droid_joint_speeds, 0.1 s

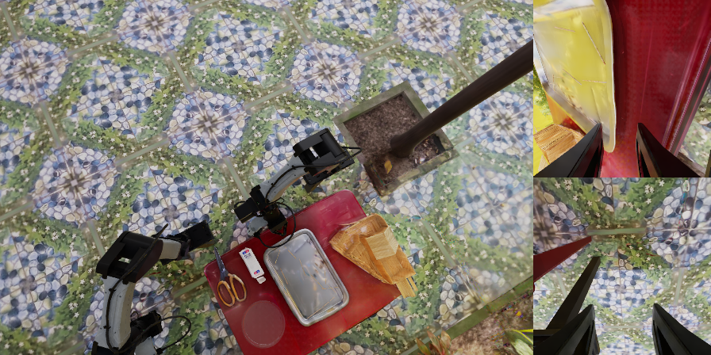R joints -42 88 65 -68 0 -40, 190 -484 116, -1 1 -100, -4 -100 -1, 49. L joints -86 105 57 -43 -42 0, 133 27 45, 67 7 -74, -74 -4 -67, 30. Camera 141 -37 1116, -19 10 -98, 47 88 0

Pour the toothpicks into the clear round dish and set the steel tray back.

[0.00, 0.00, 0.00, 0.00, 0.00, 0.00, 0.50, 0.03, 0.00, -0.04, 0.09, 0.01, 0.10, 0.70]
